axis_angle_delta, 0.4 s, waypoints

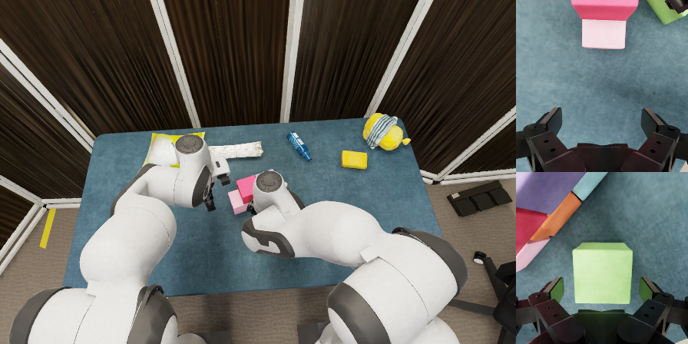R 407 -41 88, 0 1 -100, -50 -87 -1, 85. L 482 157 171, -1 3 -100, -96 -29 0, 85. Camera 67 -1 1129, 46 -2 -89, -8 -100 -2

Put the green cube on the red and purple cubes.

right position: 0.0 -0.1 -0.1; rotation: -0.69 0.34 -0.64 0.2; gripper: 8.5
left position: -0.9 0.2 0.3; rotation: -0.67 -0.29 -0.68 2.2
